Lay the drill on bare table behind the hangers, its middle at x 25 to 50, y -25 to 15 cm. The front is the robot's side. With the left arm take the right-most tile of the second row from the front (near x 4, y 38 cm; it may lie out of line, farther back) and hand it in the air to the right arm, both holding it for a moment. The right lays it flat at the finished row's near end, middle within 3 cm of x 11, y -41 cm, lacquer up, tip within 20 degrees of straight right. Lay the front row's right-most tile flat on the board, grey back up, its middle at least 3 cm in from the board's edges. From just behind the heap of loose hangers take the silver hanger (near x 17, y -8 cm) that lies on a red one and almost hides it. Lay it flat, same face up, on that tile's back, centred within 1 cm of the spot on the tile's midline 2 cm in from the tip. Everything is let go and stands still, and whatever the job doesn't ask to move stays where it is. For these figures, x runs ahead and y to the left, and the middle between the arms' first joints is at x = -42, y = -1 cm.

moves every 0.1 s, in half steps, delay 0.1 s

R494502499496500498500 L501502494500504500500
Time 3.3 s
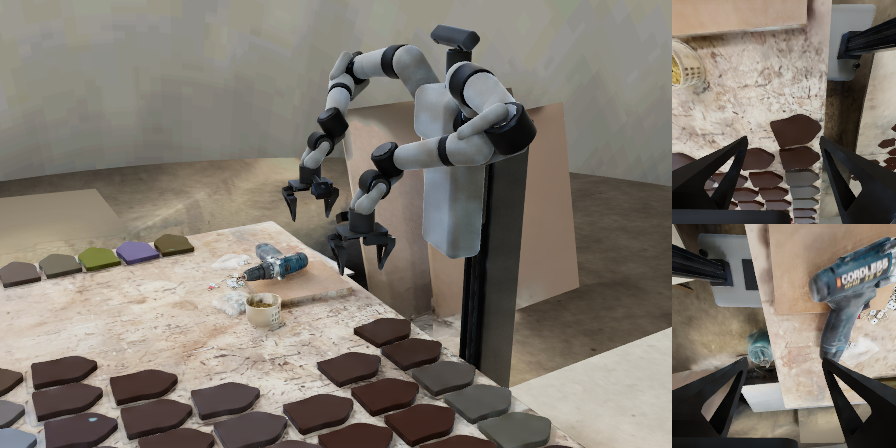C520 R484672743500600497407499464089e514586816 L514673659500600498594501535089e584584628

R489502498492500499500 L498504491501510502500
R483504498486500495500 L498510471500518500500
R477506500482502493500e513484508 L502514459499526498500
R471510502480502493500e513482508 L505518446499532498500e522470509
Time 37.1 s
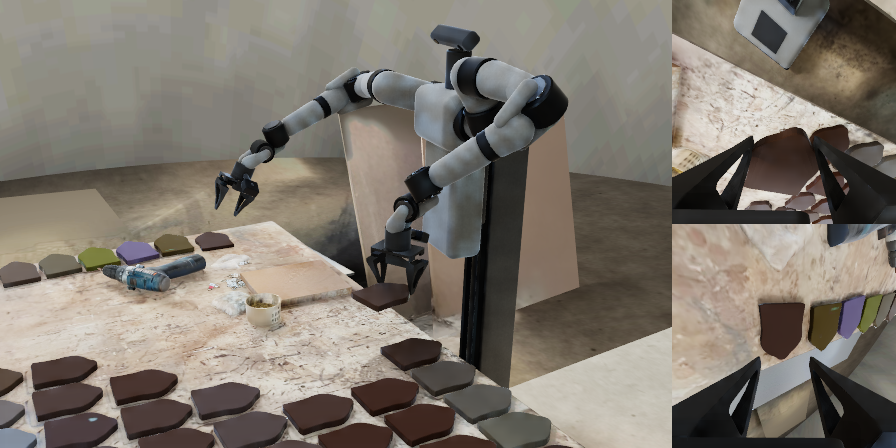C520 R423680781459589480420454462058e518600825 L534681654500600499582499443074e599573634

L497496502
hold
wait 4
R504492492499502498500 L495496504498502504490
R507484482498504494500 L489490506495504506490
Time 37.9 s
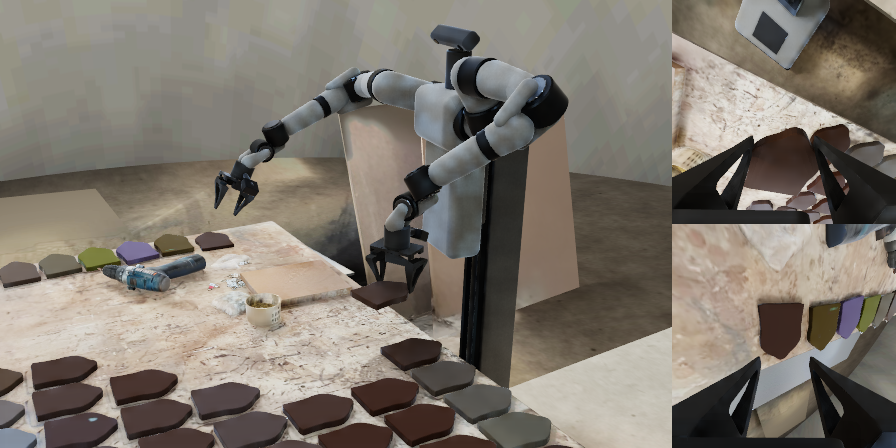C520 R423679780459589479420454462058e518599824 L533681654500600500582500443074e599573634

R512468469498506491500 L475480514494510515490
R517460460496510488500 L465474514490514520490
R520454450495510486500 L457468522488518527490
R520452453496510485500 L450462527486520531490
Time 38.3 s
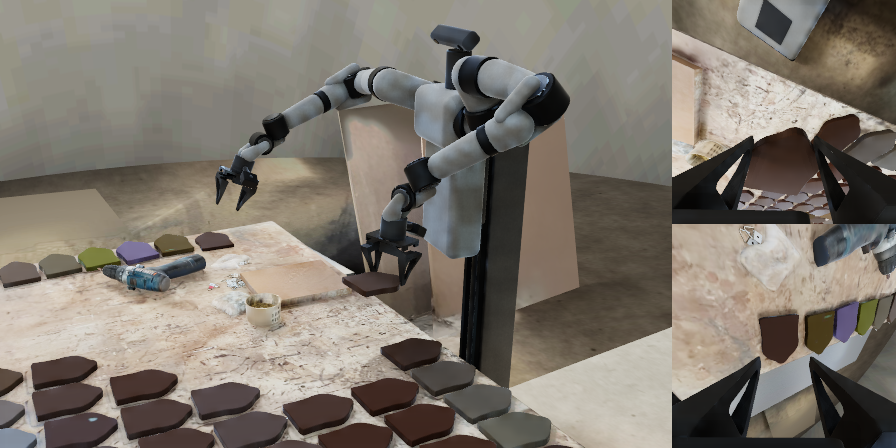C520 R426673774465591479415460467058e518597824 L528676657490599494577504436074e600572634

R522450449495510484500 L449462528487520530490
R524450445495510484500 L449464526487520530490
R516468458494506489500 L465478516493514520490e492488509
R515468456494506489496 L464484525493514520490e481490504
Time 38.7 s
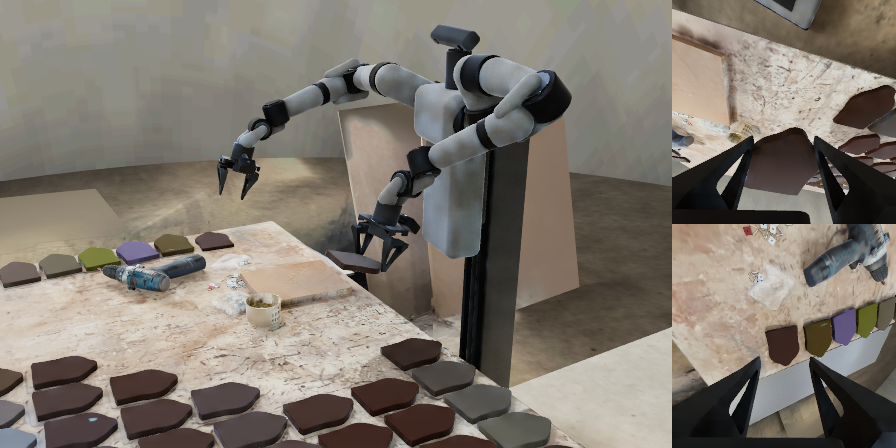C520 R430663765473594479409468474058e517594823 L520669662471595488567511426074e601571635

R521464454496510485500 L446480518488516527490
R515466456496506491500 L452482516491514524490
R516464451493504490500 L459494526493516520490
R521468452495510484500 L452502533491520524490
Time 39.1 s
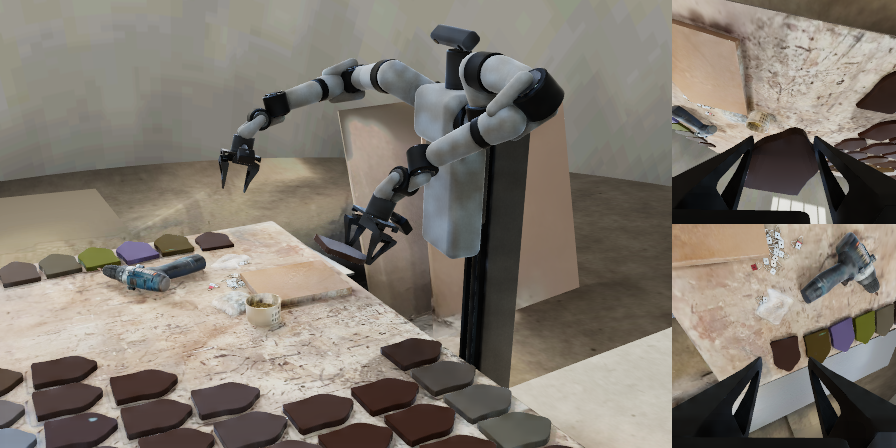C520 R433656758480595478405475479055e515594821 L512666665457589484558514420074e597570635

R516472455496508488500 L460502530494516519490
R516468448496506491500 L465508526493514518490e452506499
R522472446495508486500 L451508524488516524490e439510498
R518478454496504491500 L452498523490516520490
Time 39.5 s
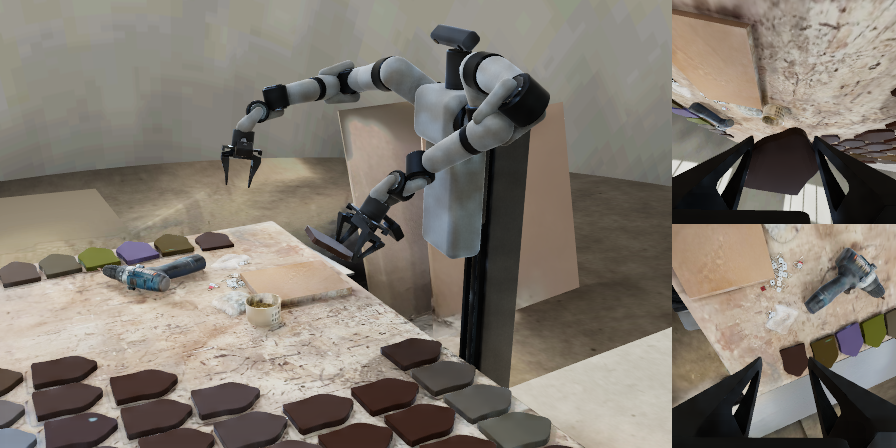C520 R437651750488596476402485486055e511595818 L504667670444581484548516414074e589572634

R517478450496506491500 L452494529491518522490
R525482444496510485500 L452504526489518526490
R519482448496506491500 L462506523492514519490
R516478448496506491500 L469512528494516515490
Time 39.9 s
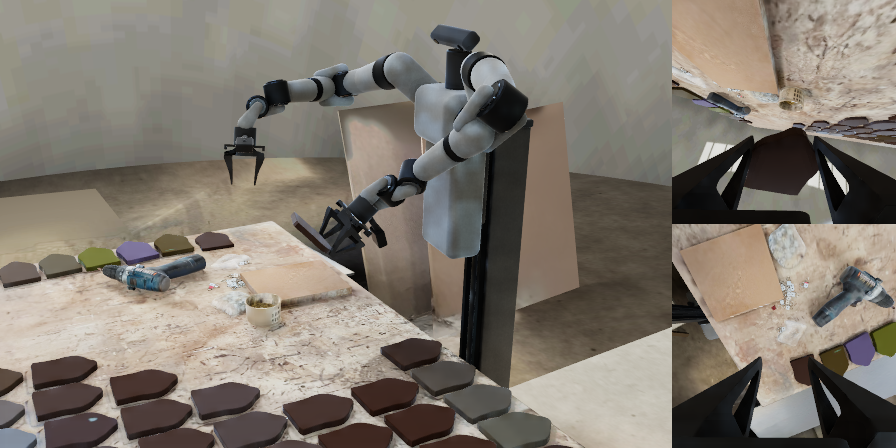C520 R442647739496596473401493491055e507597813 L494665675430570486535516408074e580576634

R521480444496510485500 L453508528490518523490
R517484450496506491500 L463508520492514519490
R518482447496504491500 L465508526492514519490
R522482443496510485500e476486458 L453506528488516524490
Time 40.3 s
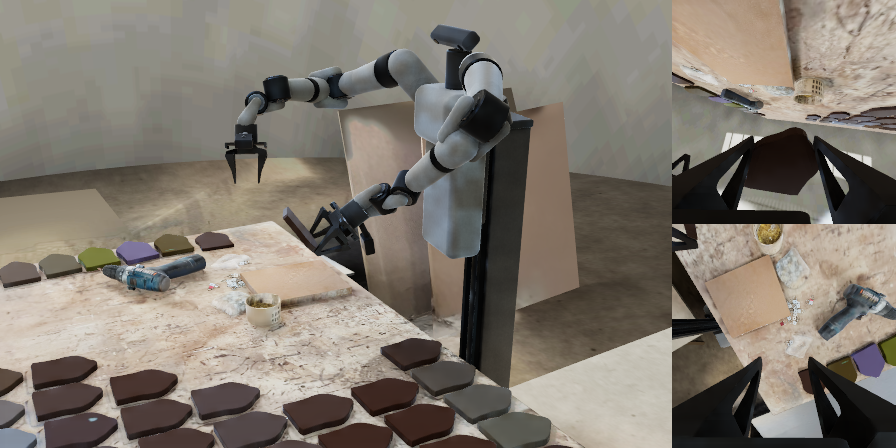C520 R446643730503596471400502497055e502597806 L485665680419558490522514403074e571581634

R517484450497506490500e481484464 L465510524490514517490
R519478446495506494495 L466508531492516516490
R520478443494510489495 L453504530490518523490
R517488452497508490500 L462504523492514519490
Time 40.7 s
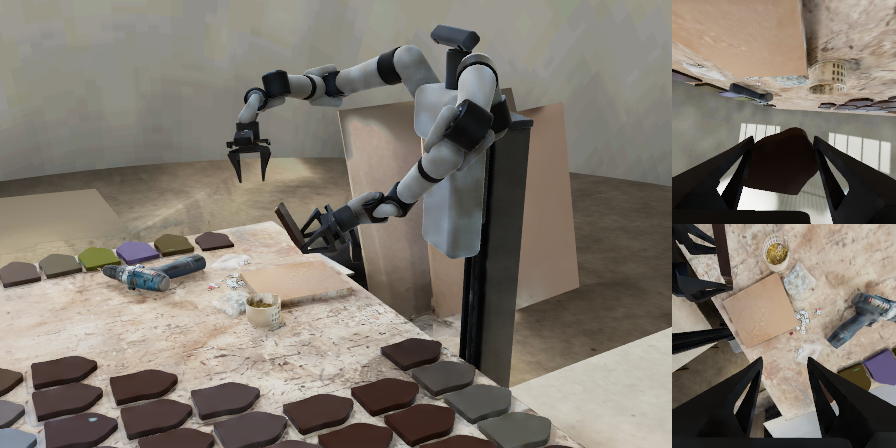C520 R449640721508595469400509502052e499595800 L478666685412548494511509401074e564585635

R520488453497504490500 L466504528493514518490
R517488460497506490500e489484468 L462502526493514520490
R517488460497506490500e490482470 L461504524493514520490
R512488466499504496500 L471504524495512516490
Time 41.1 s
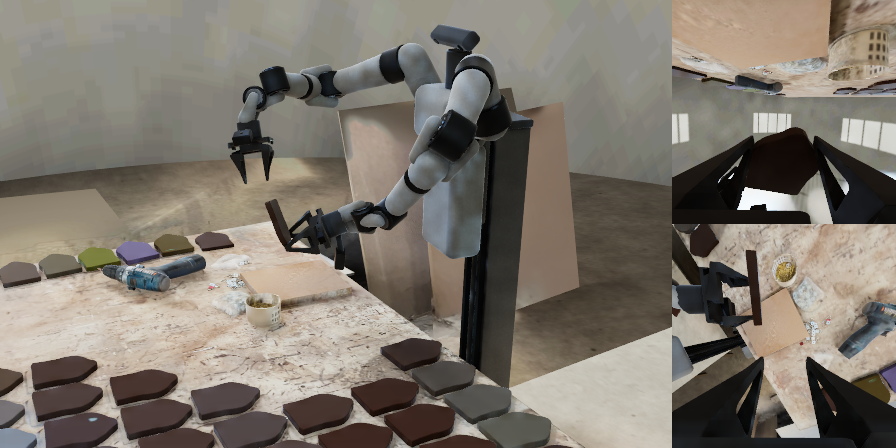C520 R453637713515593466402518505050e496594794 L470667689407536500501504400074e558591637

R506490475499504498500 L474502519495510514490
R507498480499504496500 L478502517496508511490
R505500484 L484502515496508508490
R503498488 L487500512496506508490
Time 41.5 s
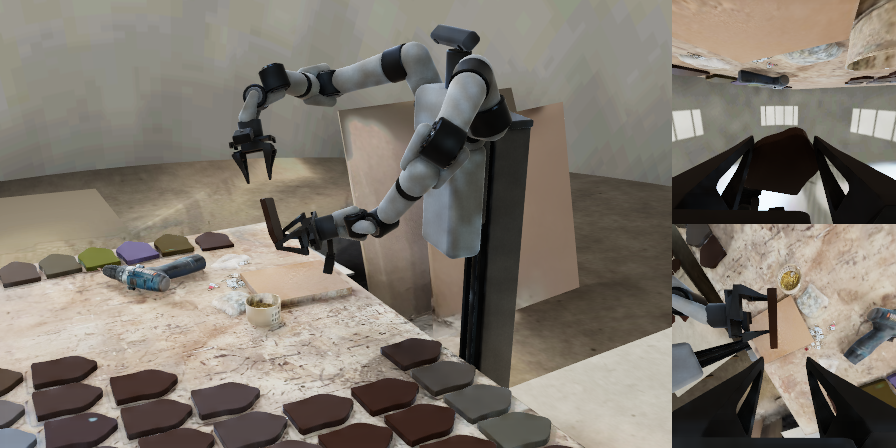C520 R455635708517592465402521507050e495593790 L466667692404528504495500400074e554594639

R504498489499502498500 L492500509498504507490e482500513
R504500492e500486493 L492500509499504506490e481498514
R503500490500504497500e500484493 L493502508498504504490
R500496490 L491500504499504506490
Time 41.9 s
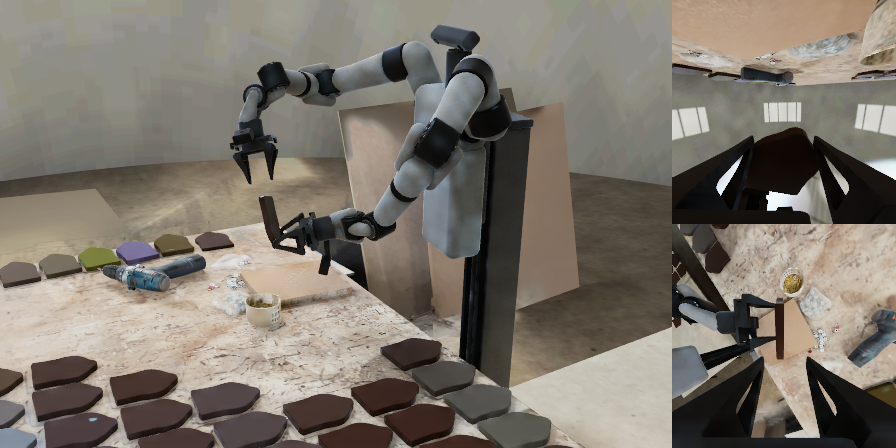C520 R456635706519591464403523508050e494592788 L464667694403525507493498400074e551595641

R500496487500502500500 L491500504499504506490
R501500492 L496504505
L499502506
L501500504e492496506
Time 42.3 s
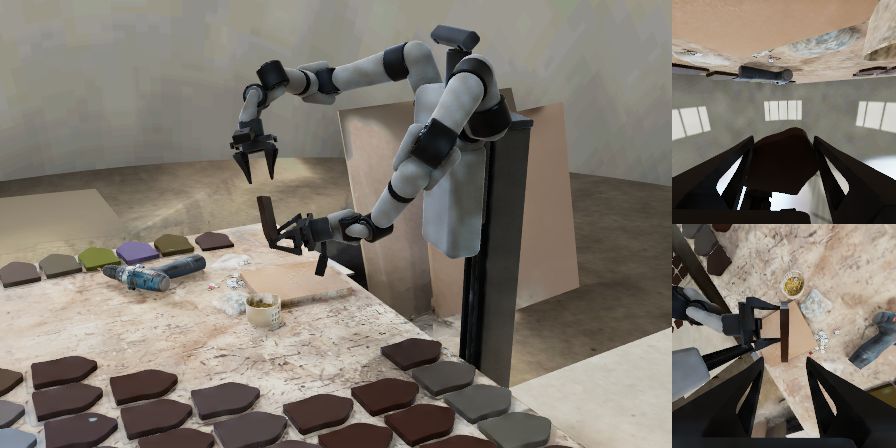C520 R456634705519591464403524508050e494591787 L463667694403523507492497400074e550595641

Le492496506
L501502504
hold
hold
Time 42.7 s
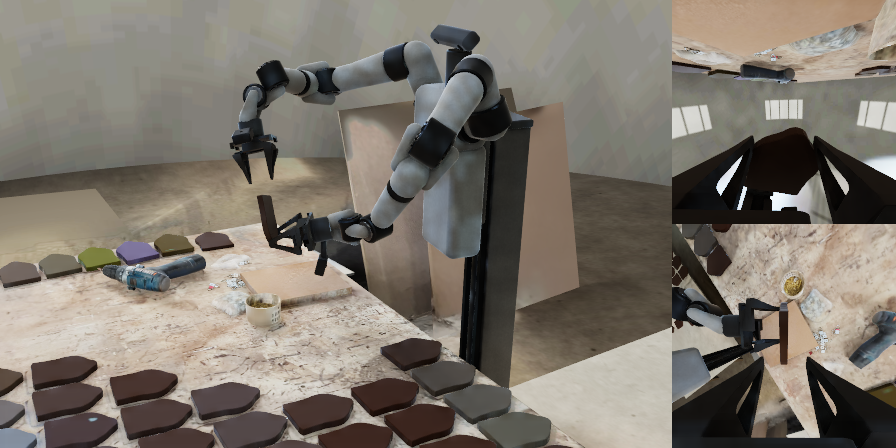C520 R456634705519591464403524509050e494591787 L462667694403522508492498400074e549595642

hold
hold
hold
hold
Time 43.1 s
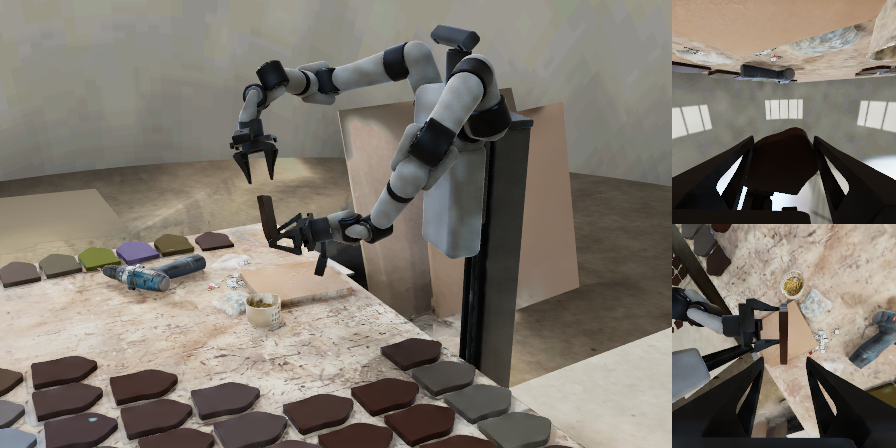C520 R456635705519591464403524509050e494591786 L462667694403522508491498400074e549595642

hold
R502508496
R506518491
R510534483
R513546480
R515542484
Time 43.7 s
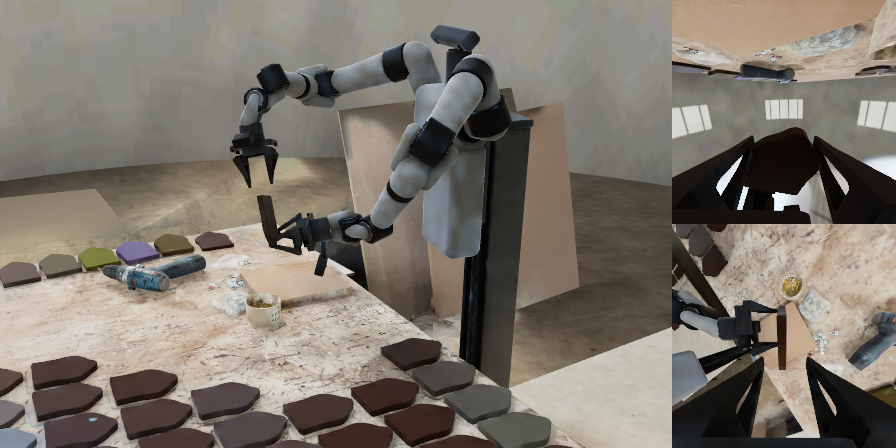C520 R457639702518592464403523510050e494594785 L462667694403522508491498400074e549595642

R512534486
R507528490e499506496
R507526492e500500497
R506524495
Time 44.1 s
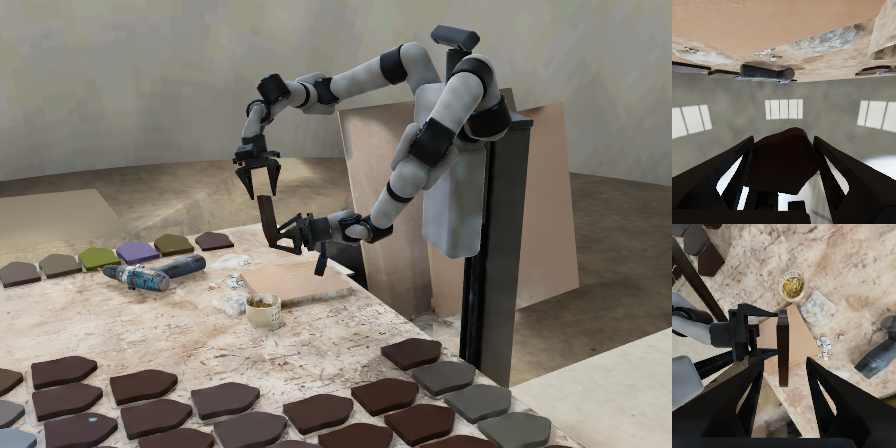C520 R458644700518592464403523510050e493597784 L462667694403522508491498400074e549595642

R501512494
R505512494
R505512494
R505516494
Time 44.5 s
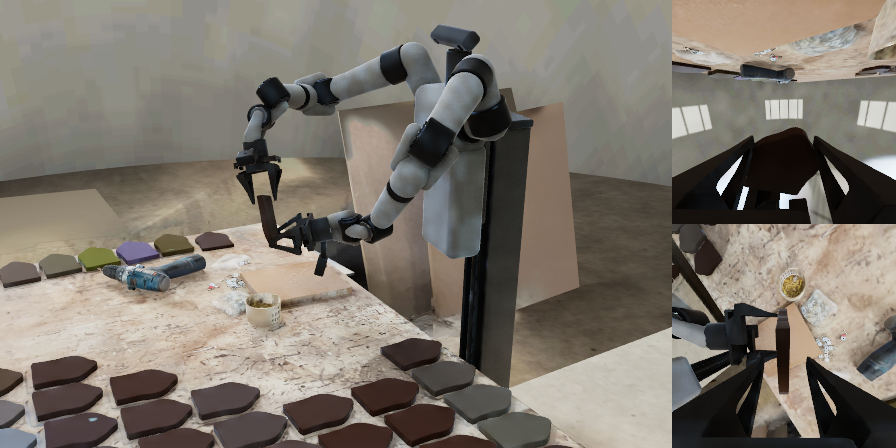C520 R458646700517592465403522510050e493597783 L462667694403522508491498400074e549595642

R505516494e502496499
R505514494e502490499
R504510499500500500460
R497498500500500503460
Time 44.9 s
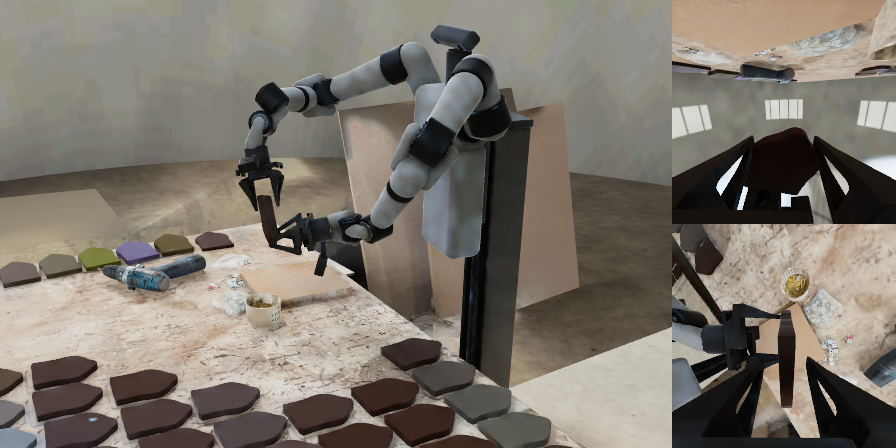C520 R459649698518592465403523510036e493597783 L462667694403522508491498400074e549595642

R500498500500498500463
R502498499500498500484
R500498500498500501489
R500500500498500501489
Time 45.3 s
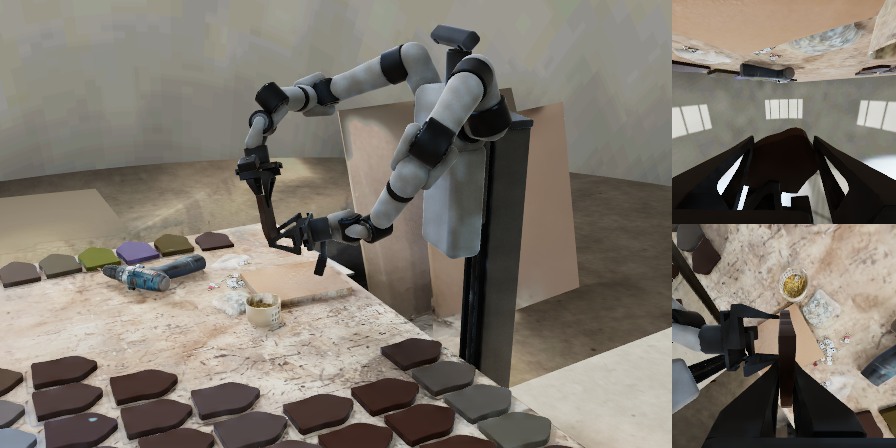C520 R459649698518592465403523510011e493597783 L462667694403522508492498400074e549595642

R502500499500500500489
hold
hold
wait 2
L500500500498500501518
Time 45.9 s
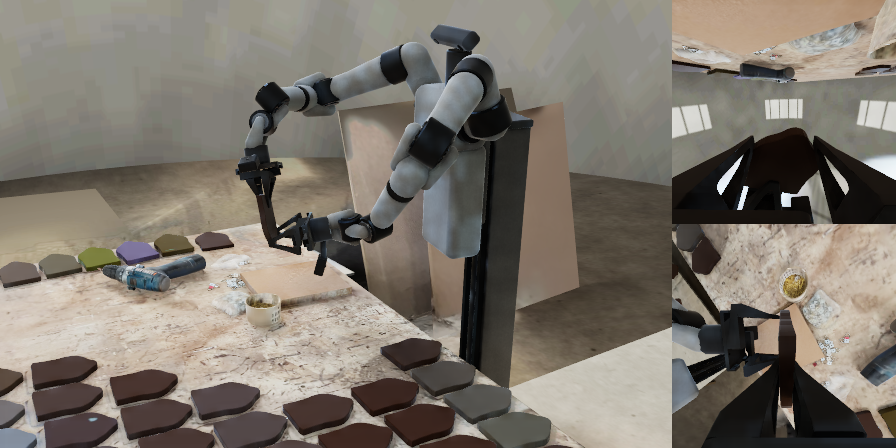C520 R459649698518592465403522510011e493597783 L462666694403522508492498400074e549595642

L500500500498500501518
L500500500500500500517
hold
hold
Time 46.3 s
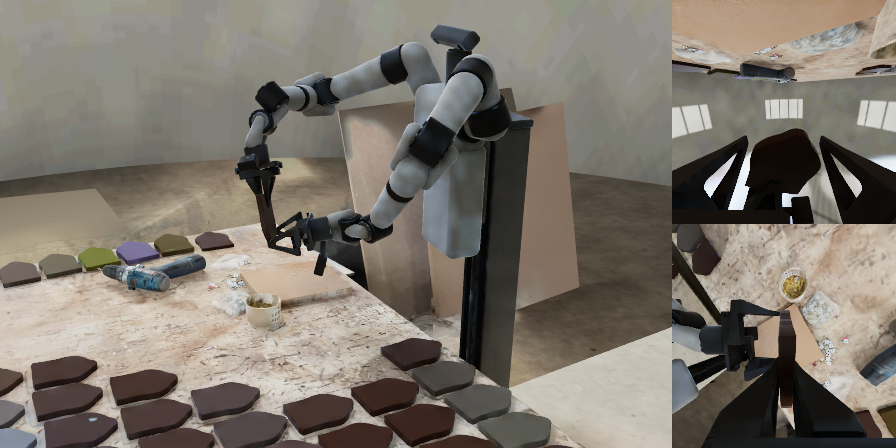C520 R459648698517592464403522510011e493597783 L462667694403522508491498400090e549595642

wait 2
L509498498
L519496498
R498506504499498506490 L537490490499502498500
R495510506500496510490 L546480481497504500500
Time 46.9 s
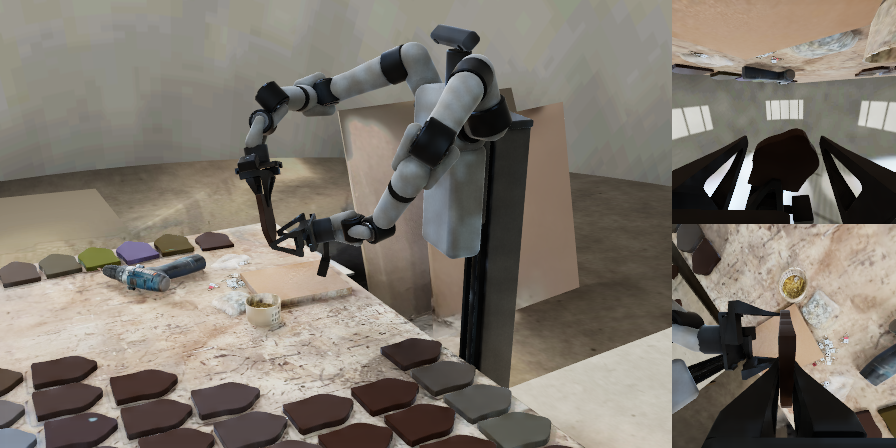C520 R459648698517592464403522509011e493597783 L465667694403523509491497400090e550594642

R491518512499492518490e508496527 L546476458495506496500
R483524518498492527490e511498534 L542476446492508493500
R492520516498494521490 L529480456492506496500
R494518515497494522490 L522486449491506494500
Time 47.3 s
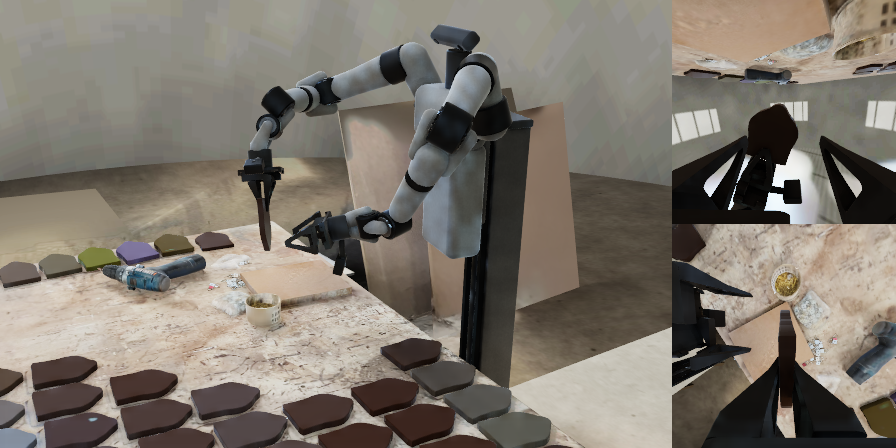C520 R458652700507593464400509505011e494597787 L474663686404526512486493401090e558586638

R496524515497490530490 L524488445490512490500
R498524514498492521490 L517490450492508493500e551474484
R508524514498494521490 L513486448492506493500e552480486
R511520512498490531490 L525492446493510490500
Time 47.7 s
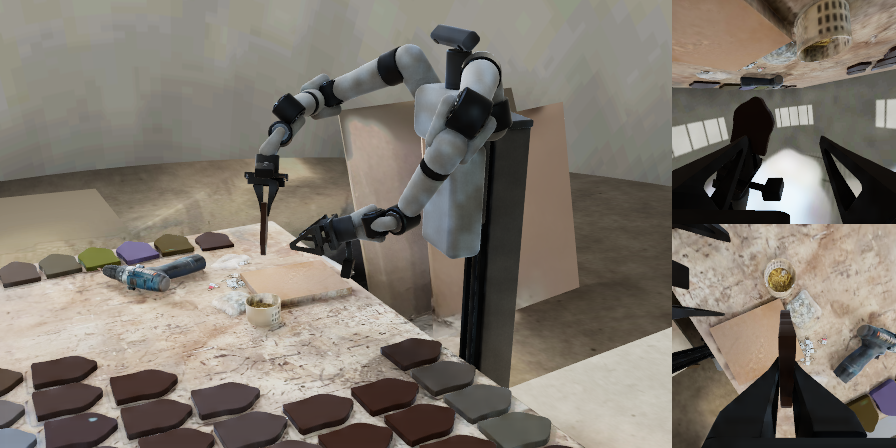C520 R458655702494593463400493499011e497600793 L477662676406531515480488403090e566579636

R513516508498492521490 L519494458495506494500
R517524510498494521490 L513488450492506496500
R516518511497492532490 L518490447490512490500
R531526512496486535490 L522484429487510490500
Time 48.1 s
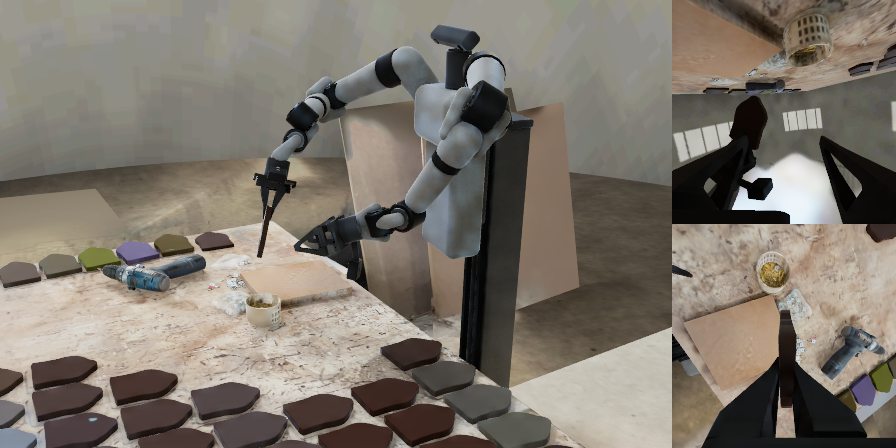C520 R460658704478589461404473494011e499602799 L482661669410537522471485405090e573575635

R531532514498488534490 L520478427487508492500e553478498
R522526516498490537490e519494526 L521474444490510493500e553482498
R526522511496488535490e517490520 L520470447491508492500
R524520512498488537490 L523470458491510492500
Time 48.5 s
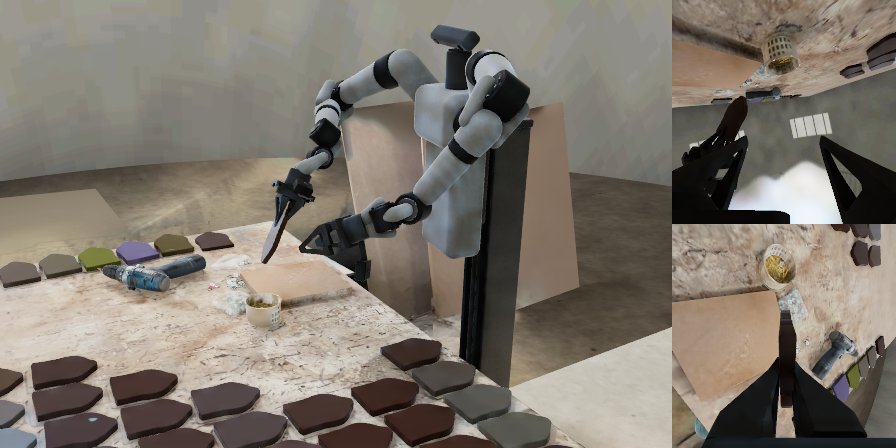C520 R467665706461582457414452487011e504604804 L486657656414545524464480409090e582570636

R514508509496488541490 L518462457491508494500
R523518508495488536490 L514464462491506494500
R531526512497488532490 L513470470492506493500
R526524508496488535490 L512472476494506495500
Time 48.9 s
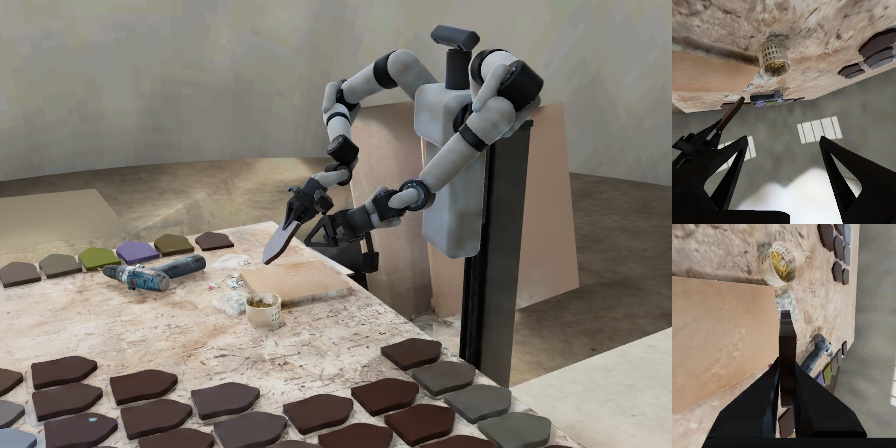C520 R471668708444568452431430481011e507605807 L490651650418551527457476413090e588566638

R521524504496488538490 L510472477495506496500
R519530498498488537490 L510476483496504498500
R522532489496488535490 L506482485496502498500
R522534483494488532490e514566492 L504488489
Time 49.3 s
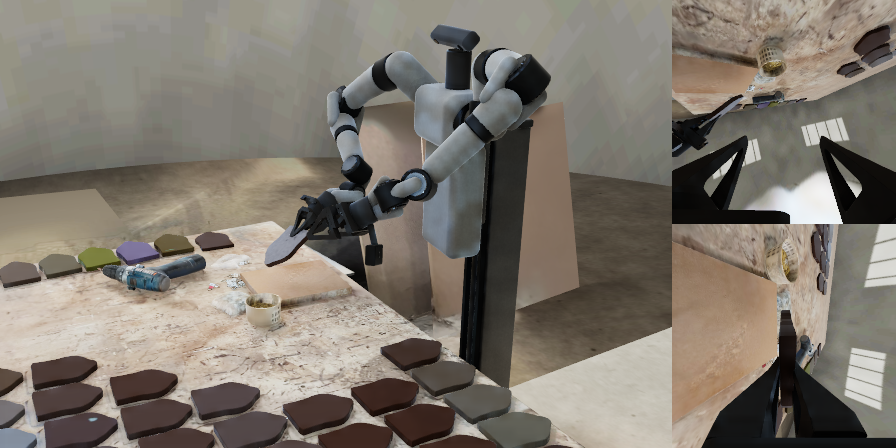C520 R475674710432548445457413477011e509612807 L492646646420554527454475415090e592563639

R522540486496488528490e521572494 L504490492498504497500
R521552492499494516490 L504492492
R514552492499496508490 L502492493
R509536488496498505490 L502492496
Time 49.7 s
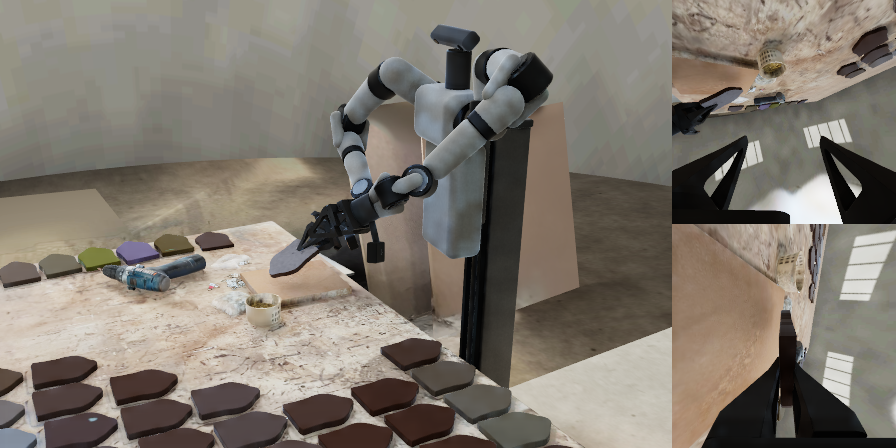C520 R478682709429539442470408475011e511621805 L492645645421555528452475416090e593563640

R503526490e524542505 L502492496
R502516493e524536509 L502494496
R506516498 L500496497
R507510500499498498540 L500496497
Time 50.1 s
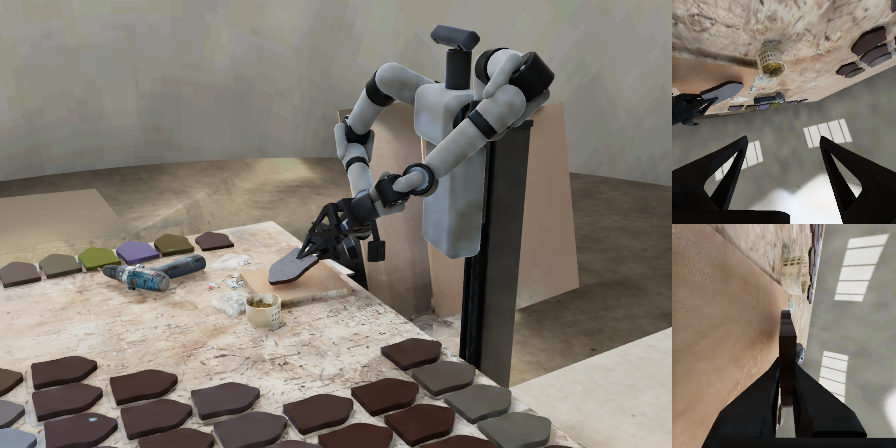C520 R478687707428536441472407477011e514628805 L493645645421555528452474416090e593562640

R500502500500498500540
R500500500500500500540
R500500500500500500532
R500502500500500500518
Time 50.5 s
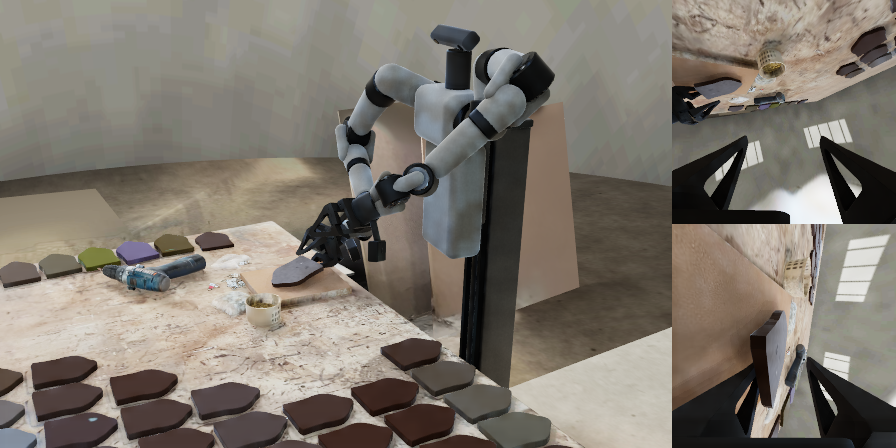C520 R479687707429536440472407477056e515629805 L493644644422555528452475416090e593562640

R500500500500498500508
hold
hold
hold
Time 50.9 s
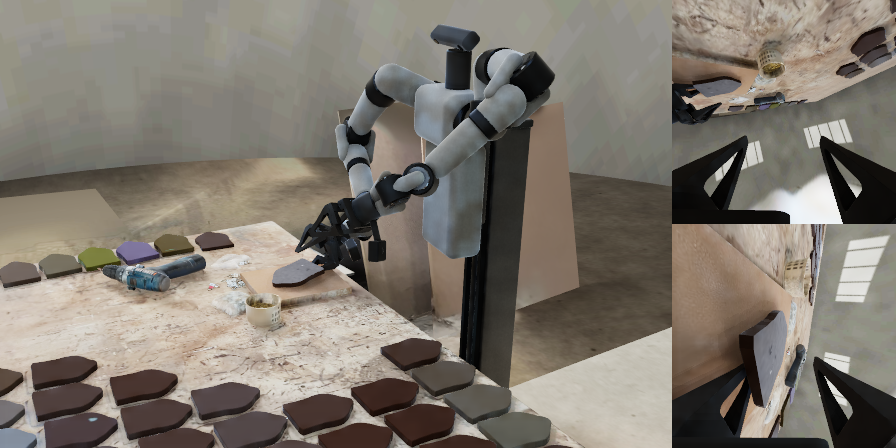C520 R479687707429536440472407477068e515629805 L493644644422555528452475416090e594562640

R500502500507500490500
R501504502514500482500
R502498503519500478500e496480511
R506500508522500476500e494478509
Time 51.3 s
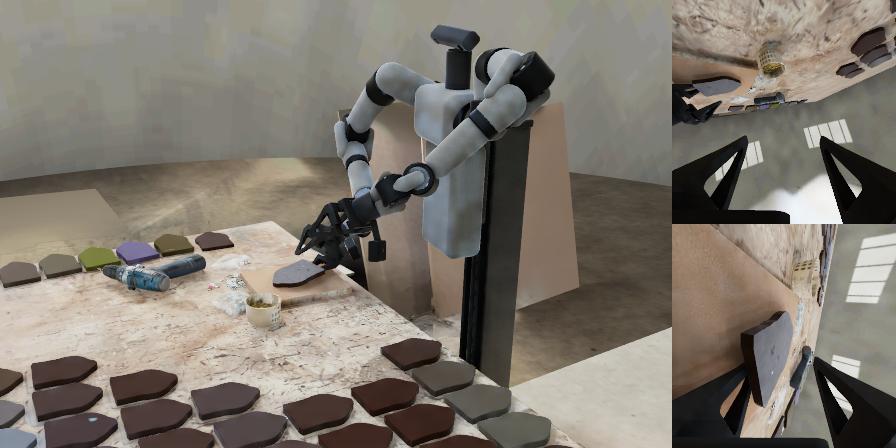C520 R479689707433547442464412470068e514627806 L493644644422555528452475416090e594562640

R510502513522502476500
R515502516522502473500
R516488515522500473500
R512476516522500476500
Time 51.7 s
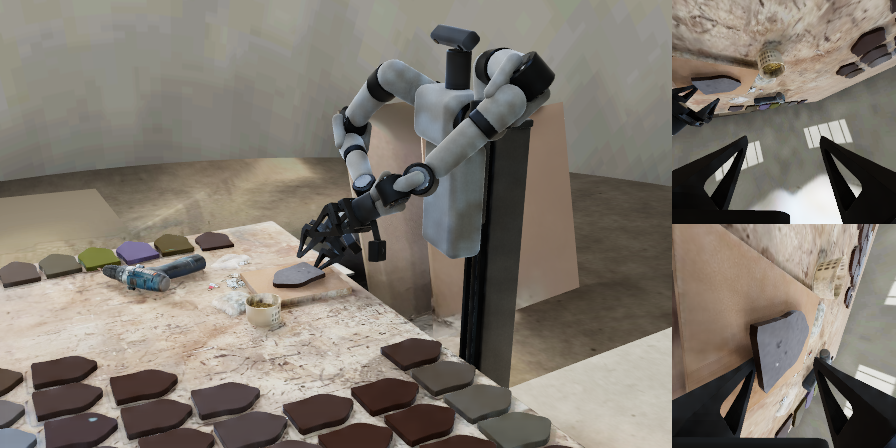C520 R482689709443567451448425458068e512621807 L493644644422555528452475416090e594562640

R507458512520500480500
R503452508517500482500
R501454504512500486500
R499476506507500492500
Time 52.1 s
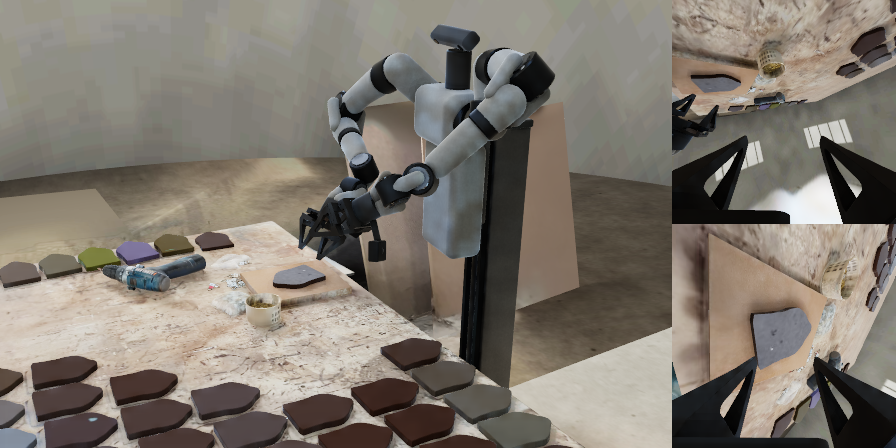C520 R484682711454580460439439449068e508611806 L493644644422555528452475416090e594562640

R496482505505502496500e490466493
R498480504505502496500e488464491
R493472500504500499500
R499478496
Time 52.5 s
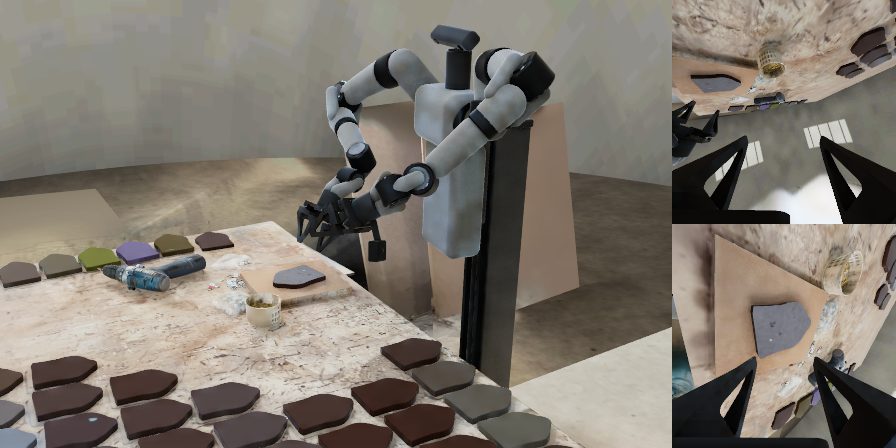C520 R483678712457583464436444447068e507605806 L493644644422555528452475416090e594562640

R503486498502500496500
R503488500504500495500
R500486500e494474492
R499484498e493472490
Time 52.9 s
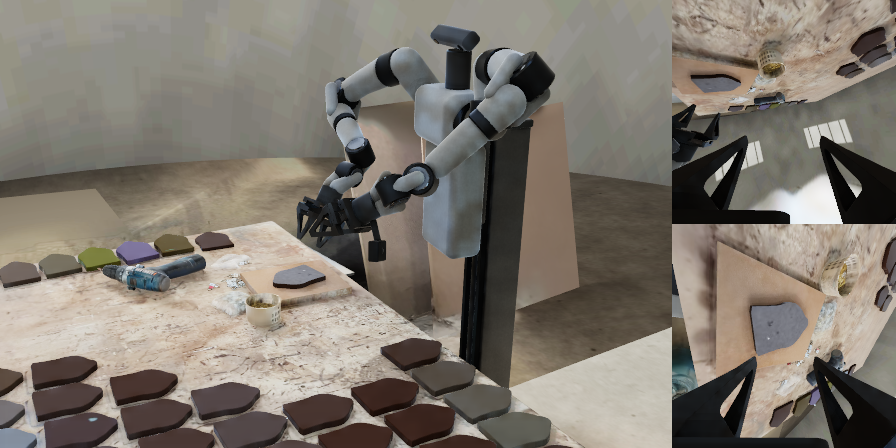C520 R484676712459585466435447446068e506602805 L493644644422555528452475416090e594562640

R498484497502500499500
R502494499
hold
hold
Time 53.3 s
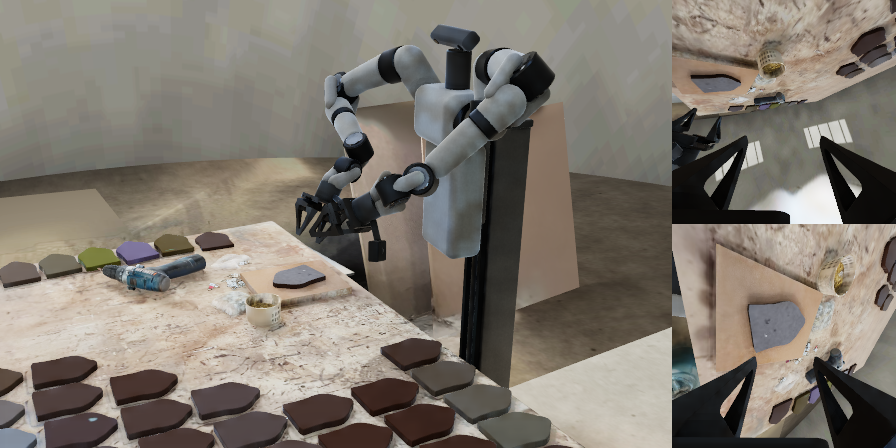C520 R483673712460585466434448446068e505599805 L493644644422555528452475416090e594562640

hold
hold
hold
hold
R490502500503496500460
